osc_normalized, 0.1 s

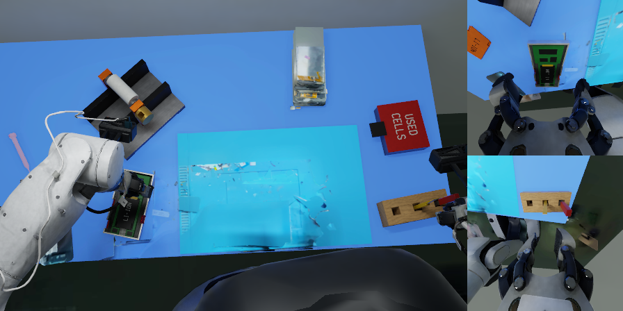R 213 -398 161, 9 1 -100, 1 -100 -1, 36. L 401 226 81, 1 0 -100, -36 -93 -1, 106. Camera 191 26 1005, 25 -5 -97, -19 -98 0

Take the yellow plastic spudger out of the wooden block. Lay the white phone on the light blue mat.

[0.001, 0.003, -0.001, 0.000, 0.000, 0.000, 0.42, -0.018, -0.019, -0.021, -0.016, 0.015, -0.009, -0.75]
